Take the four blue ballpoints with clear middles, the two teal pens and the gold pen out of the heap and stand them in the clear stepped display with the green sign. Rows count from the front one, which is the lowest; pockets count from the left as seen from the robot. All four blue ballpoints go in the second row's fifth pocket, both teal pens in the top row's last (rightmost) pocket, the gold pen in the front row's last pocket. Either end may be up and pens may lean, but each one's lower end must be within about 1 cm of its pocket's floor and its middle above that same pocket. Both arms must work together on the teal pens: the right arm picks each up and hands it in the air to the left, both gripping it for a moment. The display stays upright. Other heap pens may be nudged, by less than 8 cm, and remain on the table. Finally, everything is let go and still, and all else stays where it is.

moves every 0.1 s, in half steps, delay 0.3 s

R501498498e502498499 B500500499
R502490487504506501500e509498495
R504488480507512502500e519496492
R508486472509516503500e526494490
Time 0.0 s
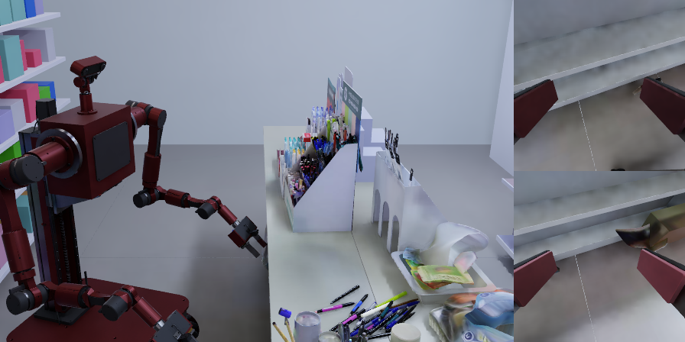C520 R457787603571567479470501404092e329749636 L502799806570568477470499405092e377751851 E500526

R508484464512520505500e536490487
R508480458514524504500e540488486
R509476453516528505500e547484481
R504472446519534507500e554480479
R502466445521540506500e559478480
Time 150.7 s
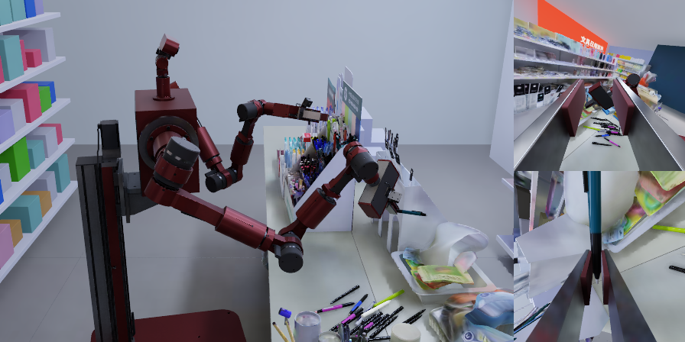C520 R604676653554573543469564430009e524688610 L554619699570493429430471435029e472695765 E500526

R438438566485452451500e485512521
R435442559487456452500e485512519
R434446555488460454500e486512517
R433450550488464456500e488508518
R432452546488466456500e488508518
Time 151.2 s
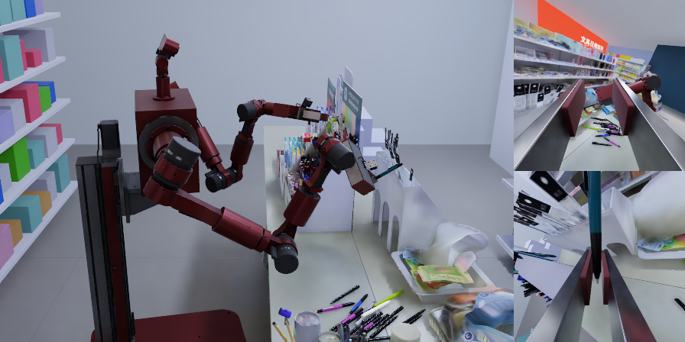C520 R588659671558554561535552422009e520691615 L554619699570493429430471435029e472695765 E500526

R438458539489470460500e489508514
R441462534490474463500e489506512
R444468530492478465500e489508512
R449474525493480470500e489506510
R459478519493484476500e494504509
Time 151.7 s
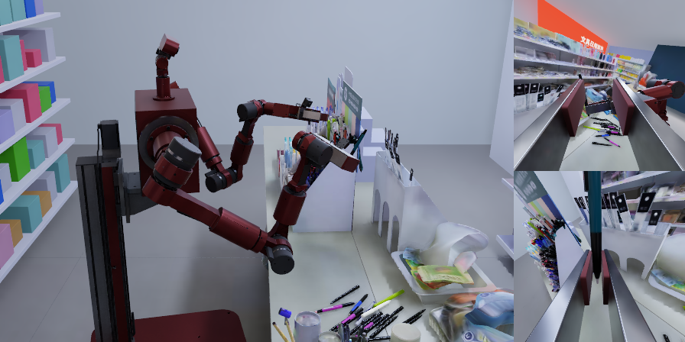C520 R571646682556538574572521434009e516694619 L554619699570493429430471435029e472695765 E500526

R466482515496488481500e494502507
R475488511497492485500e495504505
R486494507497496493500e497500503
R495498503e500498502
hold
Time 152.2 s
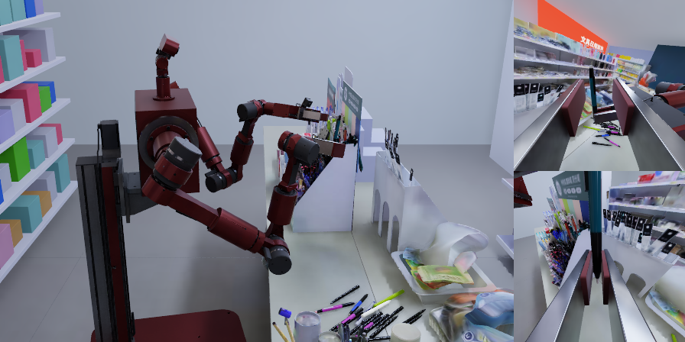C520 R560641687553530579583500444009e514695621 L554619699570493429430471435029e472695765 E500526

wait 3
L521502482e505492495
L558504452e515478481
L564506447e516474477
L531502474e507486489
L505500495
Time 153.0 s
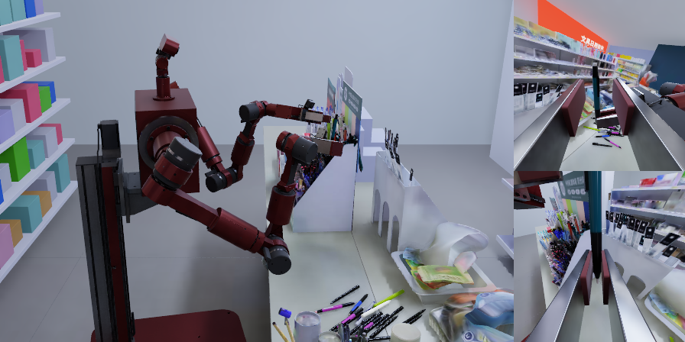C520 R560641687553530579583499445009e514696621 L560620695570493429430471434029e473695764 E500526

hold
hold
hold
L500500500500500500476
L500500500500500500476
hold
